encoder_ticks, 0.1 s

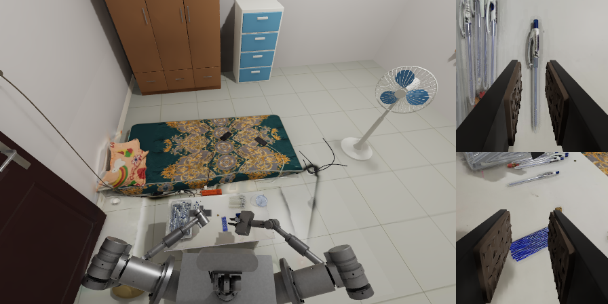R joints 112 -91 -126 -70 75 32 -59, 368 -21 138, 24 74 -62, 95 -31 0, 25. L joints 70 116 -63 -67 10 68 -53, 437 189 76, 31 1 -95, 6 -100 1, 17. Camera -87 4 1498, 62 1 -79, 3 -100 1
3326,1018,620,1249,2898,2416,1377,25,2842,3371,1335,1281,2164,2825,1446,17

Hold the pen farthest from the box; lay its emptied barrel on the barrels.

3326,1018,620,1249,2898,2416,1377,24,2847,3382,1345,1346,2172,2765,1424,16
